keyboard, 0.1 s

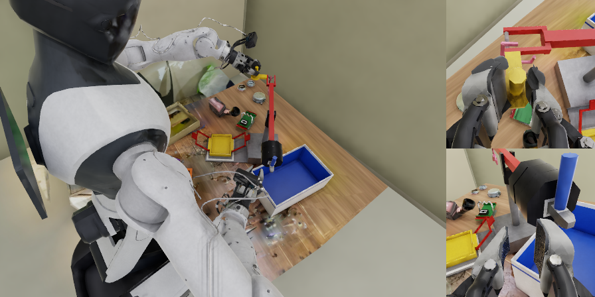R 117 679 396, 44 -7 90, 90 6 -44, 26. L 150 608 856, 88 44 -17, -20 2 -98, 17. Camera 919, 0 81 58, 100 0 0

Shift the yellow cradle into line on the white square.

R> a4 f7 w8 k3 e1 j2 z2 L> d1 r5 s1 i1 x5
